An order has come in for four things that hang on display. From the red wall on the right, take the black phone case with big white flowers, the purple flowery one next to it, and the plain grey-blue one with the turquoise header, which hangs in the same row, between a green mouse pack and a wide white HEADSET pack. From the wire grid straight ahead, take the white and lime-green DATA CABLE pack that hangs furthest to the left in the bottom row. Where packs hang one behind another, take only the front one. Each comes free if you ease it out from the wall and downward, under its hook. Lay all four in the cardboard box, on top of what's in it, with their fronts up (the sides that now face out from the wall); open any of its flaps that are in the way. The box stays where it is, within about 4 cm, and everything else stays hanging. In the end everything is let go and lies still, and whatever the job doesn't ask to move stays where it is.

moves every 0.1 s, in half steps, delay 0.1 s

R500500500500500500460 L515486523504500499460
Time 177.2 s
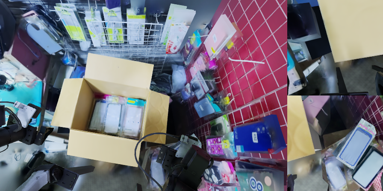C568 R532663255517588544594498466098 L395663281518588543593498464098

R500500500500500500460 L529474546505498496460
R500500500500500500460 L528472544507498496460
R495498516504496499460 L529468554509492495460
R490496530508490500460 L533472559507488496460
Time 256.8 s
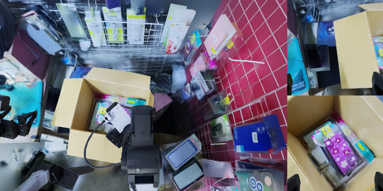C568 R477644282460576552570489571084 L393635287515565575598500480090

hold
hold
hold
hold
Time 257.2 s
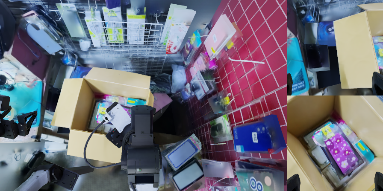C568 R477644282460576552570489570084 L393635287515565575598500480090

hold
hold
hold
hold
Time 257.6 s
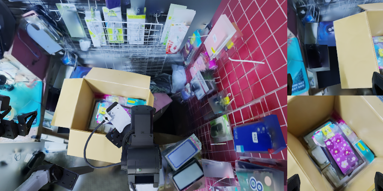C568 R477644282460576552570489570084 L393635287515565575598500480090

hold
hold
hold
hold
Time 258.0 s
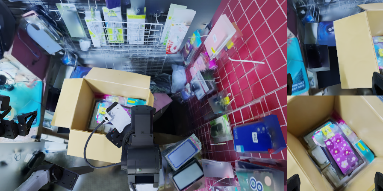C568 R477644282460576552570489570084 L393635287515565575598500480090

done
